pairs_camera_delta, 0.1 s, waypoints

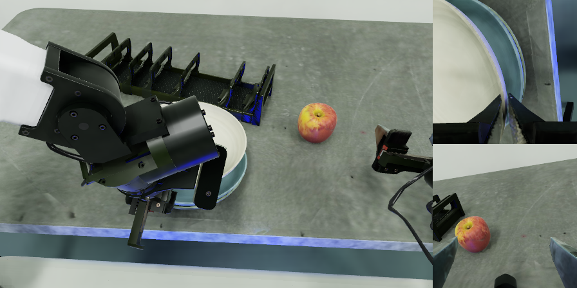R 283 -11 514, -9 -50 86, 98 13 18, 88. L -71 59 496, 10 26 96, -22 95 -24, 4. Camera 474, 2 -71 -70

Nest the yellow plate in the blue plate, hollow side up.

R: position x=+0 y=+0 z=+0 rotation rx=-0.1 ry=+0.0 rz=+0.0 | L: position x=+5 y=-1 z=+1 rotation rx=+1.8 ry=-0.3 rz=+0.6 grip=-4
